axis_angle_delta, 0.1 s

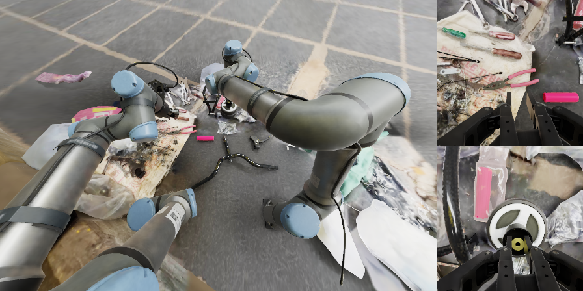R 661 -46 124, 1 0 -100, -20 -98 0, 20. L 453 263 220, 34 1 -94, 1 -100 0, 24. Camera 67 -8 747, 40 3 -92, 3 -100 -2

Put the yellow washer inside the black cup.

right position: 0.0 -0.1 -0.1; rotation: 0.06 1.00 -0.04 0.1; gripper: 3.5
left position: 0.0 0.0 0.0; rotation: 0.03 0.55 0.83 0.1; gripper: 2.4
